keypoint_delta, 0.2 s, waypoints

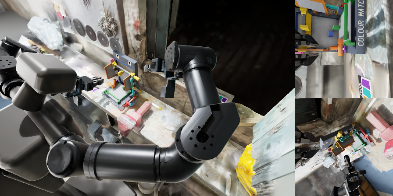R 1 478 572, -59 57 57, -80 -48 -35, 6. L -289 682 706, 61 39 69, -75 1 66, 17. Camera 824, 0 77 64, 100 0 0

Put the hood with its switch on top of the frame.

R528501510497496500504501503 L500499500496500502502500496
